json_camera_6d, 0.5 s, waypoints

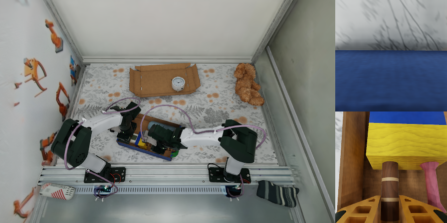R -70 175 936, -49 28 83, 28 -85 45, 16. L -208 136 986, -5 50 86, 31 -81 49, 49. Camera 946, 0 -50 -87
{"right": {"position": [-0.070, 0.175, 0.936], "rotation": [-0.827, -0.453, -0.334, 0.281, -0.846, 0.453], "gripper": 0.016}, "left": {"position": [-0.208, 0.136, 0.986], "rotation": [-0.950, -0.290, 0.118, 0.309, -0.813, 0.493], "gripper": 0.049}}

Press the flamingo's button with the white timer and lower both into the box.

{"right": {"position": [-0.089, 0.162, 0.921], "rotation": [-0.813, -0.436, -0.385, 0.264, -0.866, 0.424], "gripper": 0.000}, "left": {"position": [-0.205, 0.141, 0.986], "rotation": [-0.940, -0.204, 0.274, 0.321, -0.803, 0.503], "gripper": 0.004}}
